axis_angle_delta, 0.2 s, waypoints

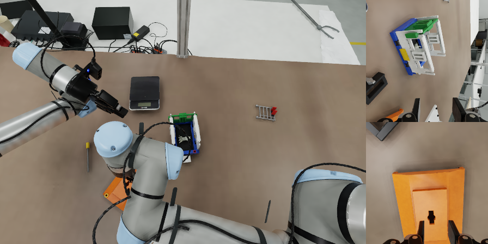R 295 156 102, -20 12 -97, -57 -82 1, 33. L 502 179 212, -31 -81 -50, -18 -47 86, 44. Camera 255 -28 725, 40 -1 -92, 4 -100 3

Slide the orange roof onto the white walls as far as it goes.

right position: -1.8 1.4 -0.6; rotation: 0.35 0.15 0.93 4.1; gripper: 3.3
left position: 0.0 0.0 0.0; rotation: -0.68 0.72 -0.13 0.3
